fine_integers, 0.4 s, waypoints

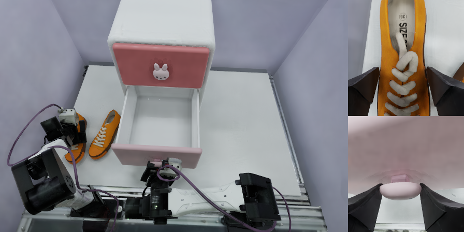R 138 69 179, 97 7 -25, -2 -95 -33, 57. L 301 472 43, 69 19 -70, 18 -98 -10, 74. Camera -89 15 894, 52 0 -85, 4 -100 2
13811,6923,17856,-22776,3122,-17505,5661,30086,47162,4329,-27490,-1923,-11408,7403

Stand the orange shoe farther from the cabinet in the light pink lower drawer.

13812,6923,17856,-22777,3120,-17507,5068,30529,38814,21163,-26339,3322,-13538,3324
